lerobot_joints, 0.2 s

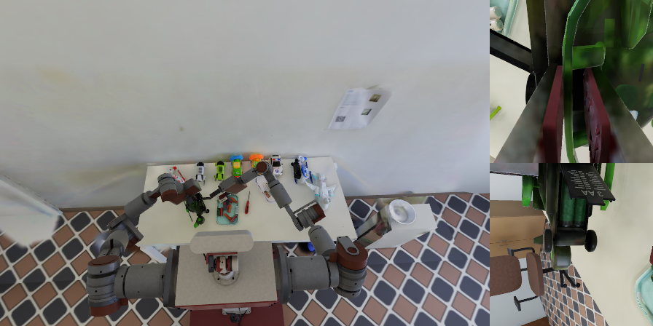R joints 145 -94 -121 -46 83 88 3, 452 76 137, -28 82 -49, 26 -43 -87, 84. L joints -123 -74 145 -116 -41 102 86, 450 200 125, 9 -27 -96, -40 87 -28, 9. Camera -123 -46 1410, 52 -3 -85, -5 -100 0
{"right_j1.pos": 144.7, "right_j2.pos": -93.9, "right_j3.pos": -120.8, "right_j4.pos": -46.2, "right_j5.pos": 82.6, "right_j6.pos": 88.3, "right_j7.pos": 3.2, "right_grip.pos": 100, "left_j1.pos": -123.0, "left_j2.pos": -74.2, "left_j3.pos": 145.2, "left_j4.pos": -116.1, "left_j5.pos": -41.1, "left_j6.pos": 101.6, "left_j7.pos": 85.9, "left_grip.pos": 11}

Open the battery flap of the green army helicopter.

{"right_j1.pos": 145.8, "right_j2.pos": -92.7, "right_j3.pos": -123.0, "right_j4.pos": -51.3, "right_j5.pos": 79.4, "right_j6.pos": 88.3, "right_j7.pos": 2.9, "right_grip.pos": 100, "left_j1.pos": -121.2, "left_j2.pos": -75.5, "left_j3.pos": 146.7, "left_j4.pos": -118.0, "left_j5.pos": -36.0, "left_j6.pos": 104.2, "left_j7.pos": 76.1, "left_grip.pos": 0}
